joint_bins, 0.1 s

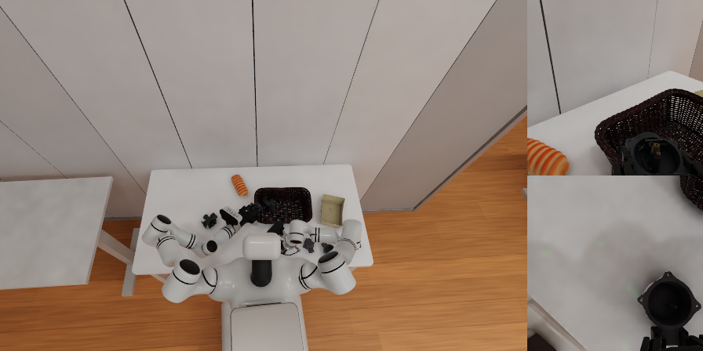R joints 36 95 -149 -107 40 76 37, 213 -131 30, 8 7 -99, 69 -72 0, 20. L joints -53 -84 4 -110 39 56 61, 375 19 168, 68 -56 -46, -64 -77 0, 54. Camera -190 -2 1444, 51 -3 -86, -5 -100 0

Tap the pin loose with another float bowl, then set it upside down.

127 130 128 130 126 128 131 0 128 128 128 128 128 128 128 52
